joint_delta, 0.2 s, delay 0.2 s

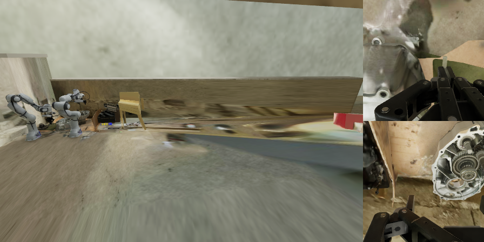R joints -3 -63 -8 -160 -4 127 -8, 352 -363 418, 51 -1 -86, 1 100 -1, 88. L joints -35 -32 0 -173 5 137 -36, 227 158 138, -4 9 -100, 5 99 9, 5. Camera -2819 -1555 1229, 92 -17 -36, -19 -98 0

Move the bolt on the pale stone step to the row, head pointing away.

L348612362508390615307495
